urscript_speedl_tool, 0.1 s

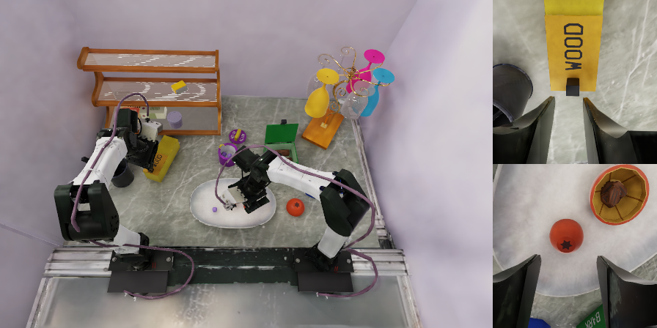R 57 909 358, -30 94 -19, -61 -4 79, 61. L -313 865 469, 11 93 35, 95 0 -30, 29. Camera 976, 4 87 48, 100 -5 0

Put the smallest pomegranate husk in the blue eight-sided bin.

speedl(in_tool([-0.011, -0.020, 0.051, 0.08, 0.00, -0.01]), a=5) # right
rq_move(81) # right
speedl(in_tool([0.000, 0.000, 0.000, 0.00, 0.00, 0.00]), a=5) # left
rq_move(170) # left
